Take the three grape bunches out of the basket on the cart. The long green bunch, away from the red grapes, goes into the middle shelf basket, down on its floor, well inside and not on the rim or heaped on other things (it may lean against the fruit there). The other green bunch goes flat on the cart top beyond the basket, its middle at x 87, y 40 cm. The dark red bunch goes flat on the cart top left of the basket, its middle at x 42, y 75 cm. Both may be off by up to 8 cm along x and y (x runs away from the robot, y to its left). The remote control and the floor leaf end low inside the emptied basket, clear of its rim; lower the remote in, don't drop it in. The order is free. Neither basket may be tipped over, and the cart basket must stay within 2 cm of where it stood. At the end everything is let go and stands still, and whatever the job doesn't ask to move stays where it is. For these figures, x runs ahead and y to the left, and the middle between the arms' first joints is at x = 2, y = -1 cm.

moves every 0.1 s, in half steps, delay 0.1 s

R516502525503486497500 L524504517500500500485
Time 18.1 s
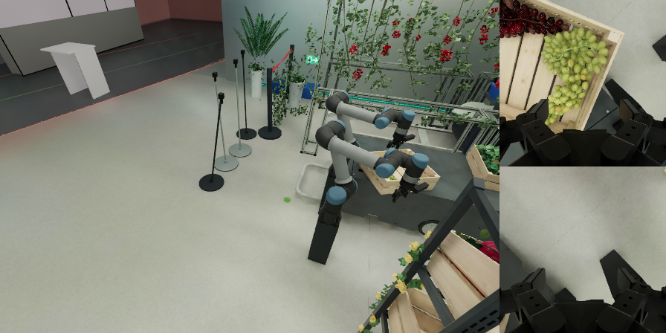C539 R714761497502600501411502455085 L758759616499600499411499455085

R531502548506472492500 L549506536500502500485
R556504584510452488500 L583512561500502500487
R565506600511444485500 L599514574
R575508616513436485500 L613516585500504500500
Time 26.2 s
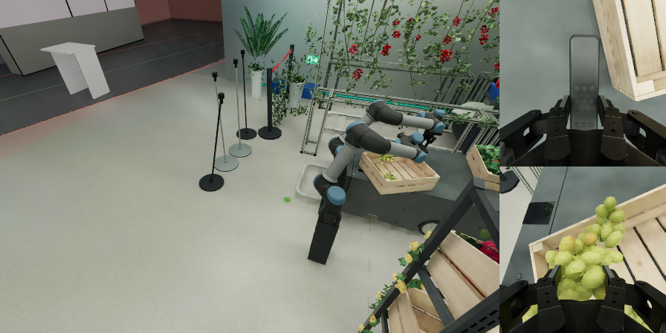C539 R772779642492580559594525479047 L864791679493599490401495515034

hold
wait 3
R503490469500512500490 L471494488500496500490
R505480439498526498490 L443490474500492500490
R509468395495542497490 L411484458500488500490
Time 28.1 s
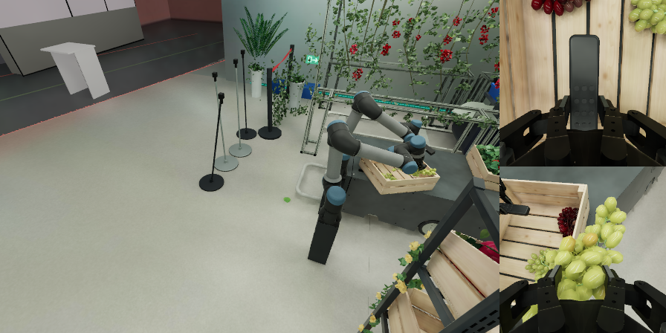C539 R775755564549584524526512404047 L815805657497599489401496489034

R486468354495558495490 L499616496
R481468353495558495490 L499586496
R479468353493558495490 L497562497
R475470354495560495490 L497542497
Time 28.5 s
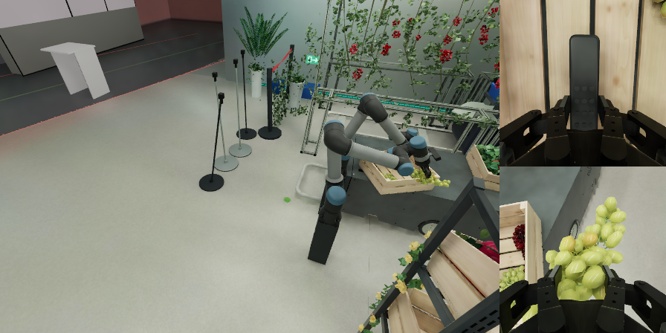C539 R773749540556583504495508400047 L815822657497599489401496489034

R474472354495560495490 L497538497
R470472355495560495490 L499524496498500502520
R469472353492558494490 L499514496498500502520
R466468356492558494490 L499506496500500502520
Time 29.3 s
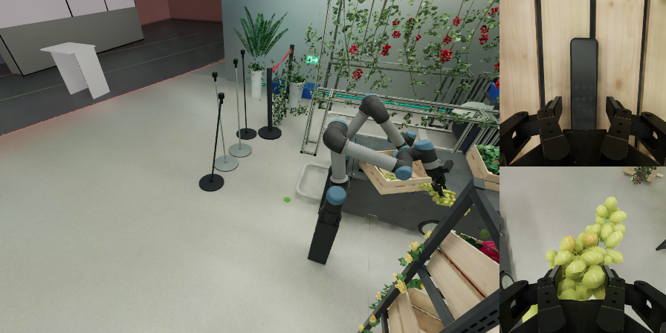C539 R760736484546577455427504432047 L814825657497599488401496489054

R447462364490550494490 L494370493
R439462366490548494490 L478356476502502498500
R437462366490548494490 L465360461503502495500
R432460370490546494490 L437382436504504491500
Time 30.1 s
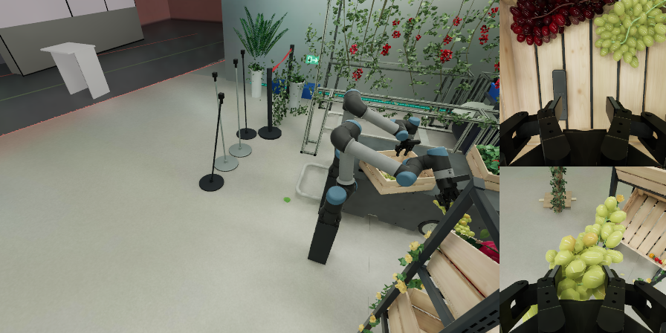C539 R736720437516566426402505483047 L797787640503600492400502492054

R416456381488536494490 L391494397508504488500
R413456384487536497490 L391500397506504488500
R413456384487536497490 L391500397508504488500
R416458390487534497490 L397502404506504488500
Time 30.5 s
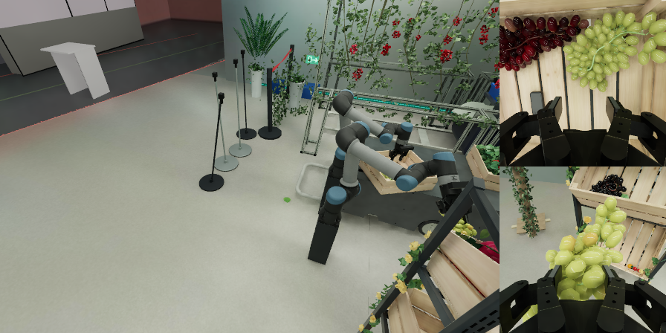C539 R723713418503560420400507502047 L780787624509600496401509494054

R421460393488532494490 L401502407506504490500
R438470415491526496490 L423502429505504493500
R453478435493520497490 L441500448505504493500
R478492468496510499490 L472500477
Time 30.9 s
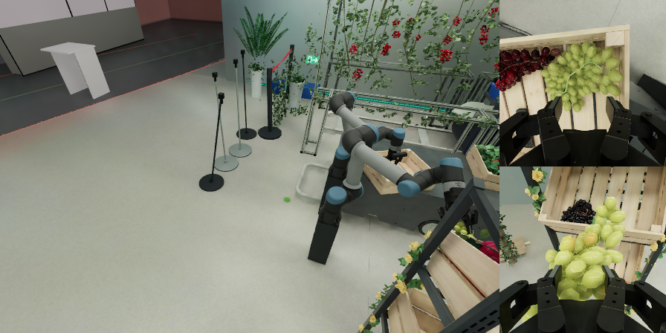C539 R707705398486554417403511523047 L761787606516599499401516498054

R493498485 L488500490
R502504498
R500506498
R502506498
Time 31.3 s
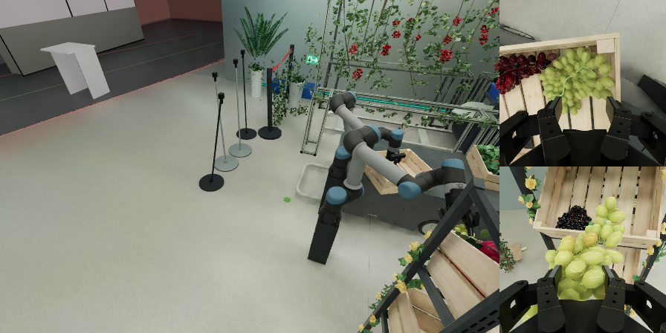C539 R705703396484552416404512525047 L758787604517598500402517498054

R502506498
hold
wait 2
R484502473 L501526494
R468502448498500502490 L499552488
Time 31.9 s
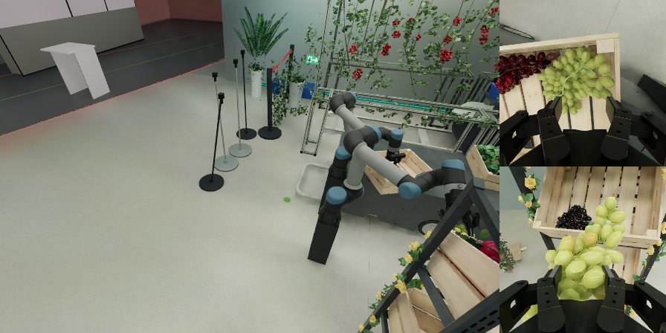C539 R705704395484552416404512526047 L758787604517598500402517498054

R446502416495500505490 L499562488
R438500405493498506490 L500552490
R431500394493498506490 L501540496
R431500394493498506490 L500536498
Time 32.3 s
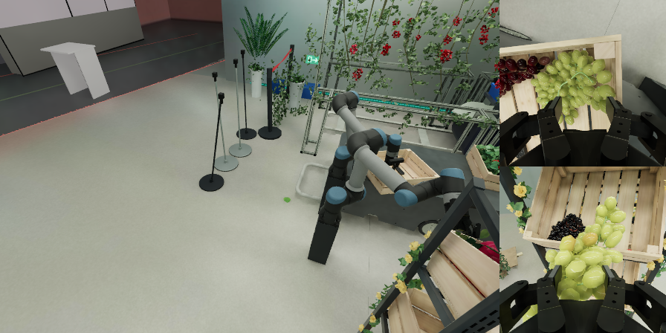C539 R698704383483550415404510525047 L758796603517598500402517498054

R431500392491500506490 L512520499
R431500394491500504490 L525510501
R431496394491498506490 L533502501
R431494394489498507490 L533500501
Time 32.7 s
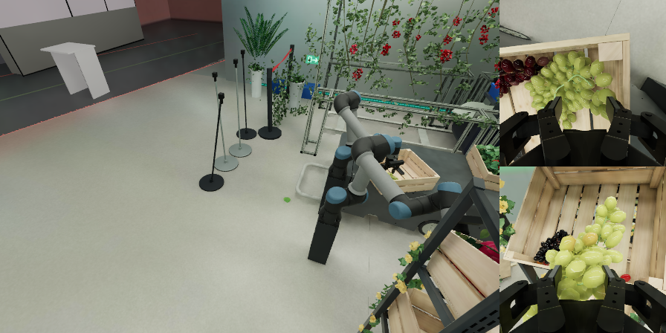C539 R684705361482544412403508524047 L761800603517598500402517499054

R435488400488498509490 L518490498498500517500
R440486405486500509490 L504482499499500531500
R443478410484500512490 L489470498497500552500
R445476410480500513490 L486464501497500562500
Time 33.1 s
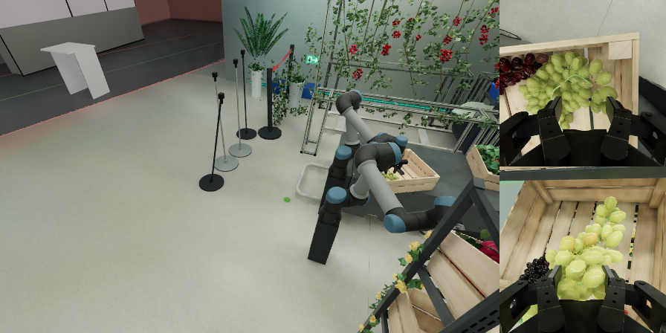C539 R672703344480536409403505523047 L763799603504600500400504499054

R445478412480500513490 L488464501497498560500
R446484414480500513490 L490470500499498549500
R453510427489500507490 L496484499499500525500
R460536439 L502492500498500511500
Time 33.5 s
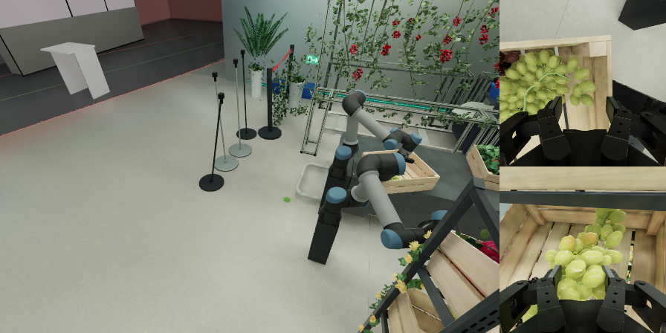C539 R662700328478524405403501523047 L760793603470595499405470498054

R469560454503498497490 L504498499
R473568461505500497490 L504498499
R479570470509500496490
R480568474509500496490
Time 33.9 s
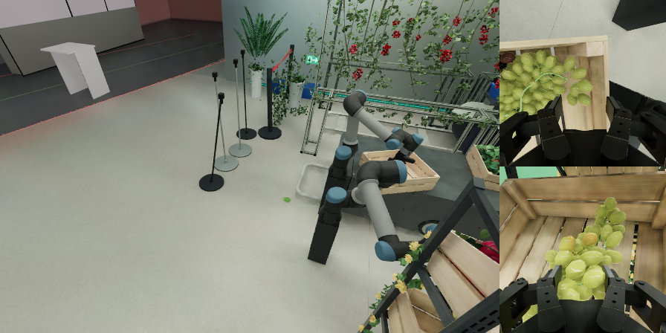C539 R657710319479525406403501522047 L760793603468595499405468498054

R483562479513500493490
R483560481514500491490
R489548486512500491490
R489536488509500494490
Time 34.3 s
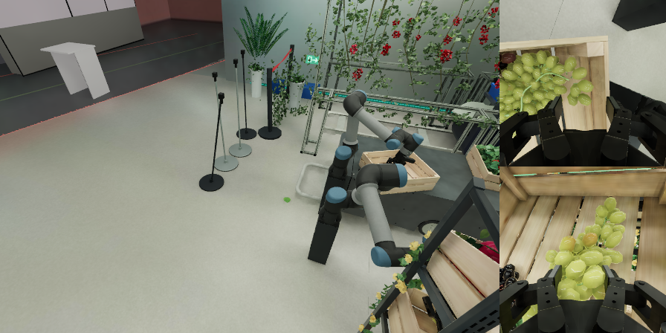C539 R654721316480533408403504523047 L760793603468595499405468498054

R492526490507500496490
R492524490507500496490
R496514493
R497506497
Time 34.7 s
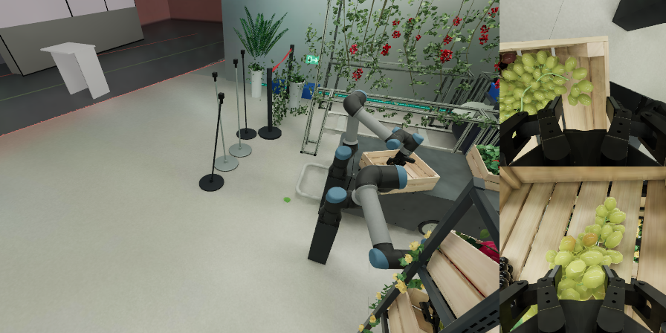C539 R652726314481538409403506523047 L760793603468595499405468498054

hold
hold
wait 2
R500500498500500500531 L495522503
R500498498500500500531 L491544506500502500500
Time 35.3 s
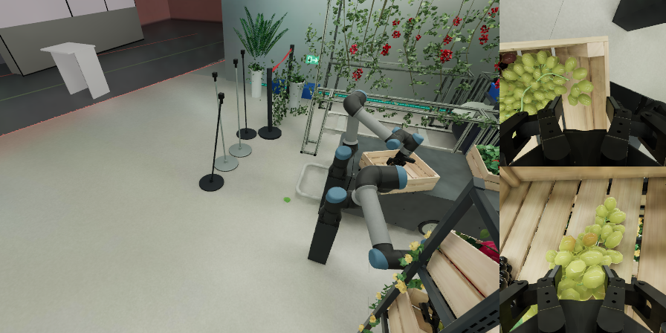C539 R652726314481538410403506523047 L760793603468595499405468498054

R500498500500500500531 L489554507
R500498500500500500523 L491548504
R500498500500500500511 L493542504
R500496500 L494542501
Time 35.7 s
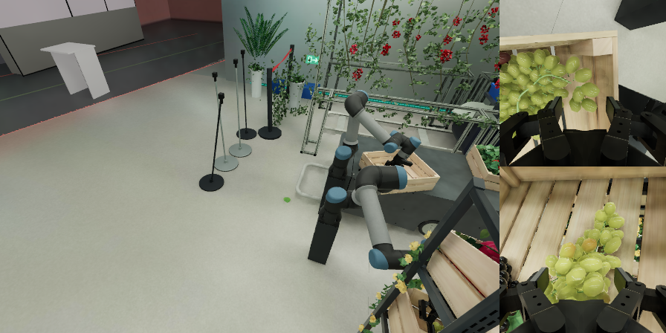C539 R652726314481538410403506523078 L759801604468595498405468499054

R506490525 L496538501
R511480549 L496536501
R514470573 L495524503
R517466578 L495516503
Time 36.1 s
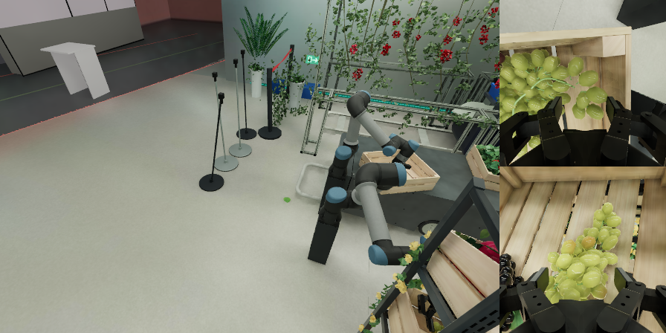C539 R653724319481539410403506523078 L759807604468595498405468499054

R522458598 L495506503502502500460
R525450613 L497504503502502500460
R528444625 L497504503502500500460
R528444627 L497504503500500500464
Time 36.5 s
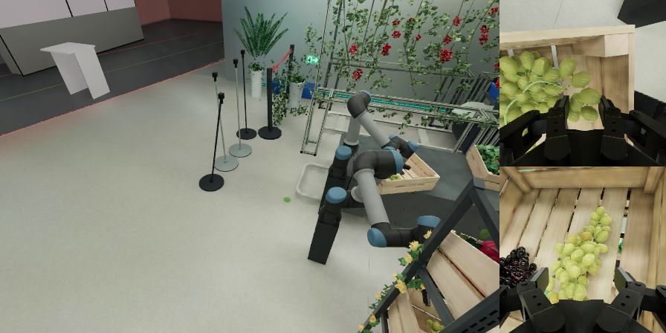C539 R656718334481539410403506523078 L759808604469595499405469500036

R527448621 L496502501500500500467
R525452613 L497502503500500500469
R521462585 L497502503502500502469
R516472564 L497502503502500500469
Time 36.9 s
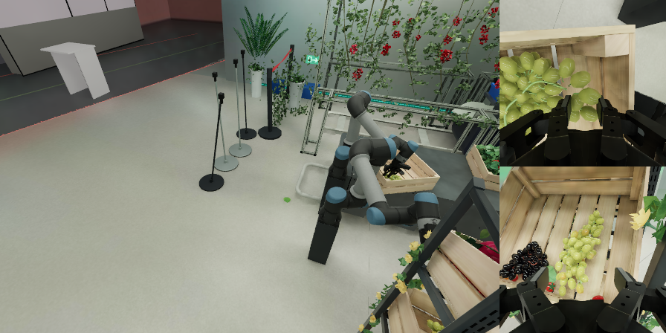C539 R661707357481538410403506523078 L759808604469595499405469499031

R509488531 L491478506500498500490
R503496516 L488454511500496500490
L490428510
L497418507
